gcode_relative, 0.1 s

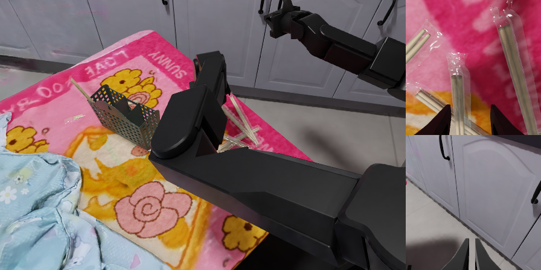R 526 -397 153, 89 -27 -36, -28 -96 0, 5. L 478 -61 47, -2 -2 -100, -59 -80 3, 34. Camera 114 388 739, 38 -43 -82, -75 -66 0

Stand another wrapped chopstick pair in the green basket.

T1 G91 G1 X0.0 Y0.0 Z0.0 A0.0 B0.0 C0.0 S5.2
T2 G91 G1 X0.9 Y-0.1 Z0.3 A-0.1 B-0.4 C0.2 S35.0
